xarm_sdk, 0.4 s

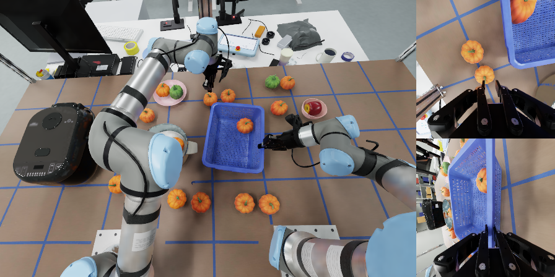R 441 -229 104, 11 66 -74, -13 -73 -67, 14. L 763 -11 137, 0 0 -100, -93 36 0, 29. Camera 158 -17 806, 43 3 -90, -2 -100 -5
right.set_servo_cartesian([441.4, -228.8, 104.2, -138.1, 0.2, -9.7])
right.set_gripper_position(137)
left.set_servo_cartesian([763.1, -10.8, 137.0, 179.9, -0.3, -110.8])
left.set_gripper_position(284)

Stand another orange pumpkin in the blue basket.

right.set_servo_cartesian([441.3, -228.7, 104.1, -138.2, 0.1, -9.6])
right.set_gripper_position(0)
left.set_servo_cartesian([785.6, 20.1, 131.0, 180.0, -0.3, -110.9])
left.set_gripper_position(278)
